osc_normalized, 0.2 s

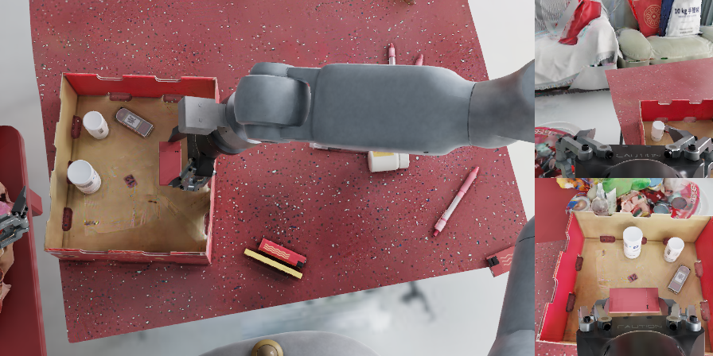R 444 89 127, 8 52 -85, 99 -14 0, 69. L 425 334 242, 80 -20 -56, -24 -97 0, 101. Camera 110 0 1279, 24 -4 -97, -18 -98 0

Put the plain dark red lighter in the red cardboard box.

[0.119, 0.298, -0.158, 0.049, -0.018, -0.052, -0.08, 0.000, 0.000, 0.000, 0.000, 0.000, 0.000, -1.00]
